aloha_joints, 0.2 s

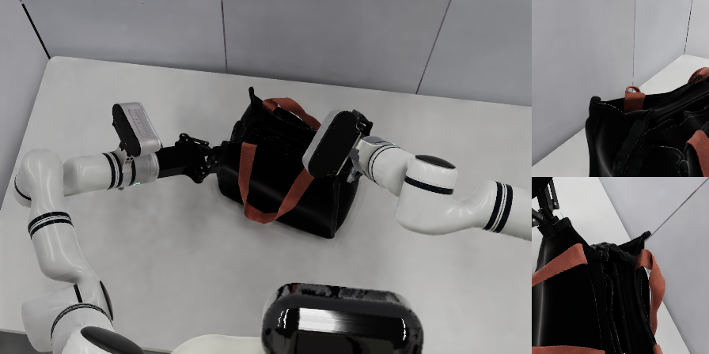R joints 67 88 -133 -99 -140 -70 197, 463 -8 243, 59 28 -75, 79 -39 47, 60. L joints -27 -109 48 53 112 86 -91, 450 199 165, 48 -72 -50, -83 -56 0, 6. Camera -85 54 1224, 43 5 -90, 11 -99 0
[-0.470, -1.903, 0.836, 0.921, 1.962, 1.493, -1.587, 0.11, 1.163, 1.543, -2.314, -1.730, -2.444, -1.224, 3.433, 1.00]

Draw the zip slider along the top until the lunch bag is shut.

[-0.528, -1.846, 0.825, 0.788, 1.953, 1.468, -1.535, 0.00, 1.091, 1.460, -2.269, -1.904, -2.429, -1.291, 3.450, 1.00]
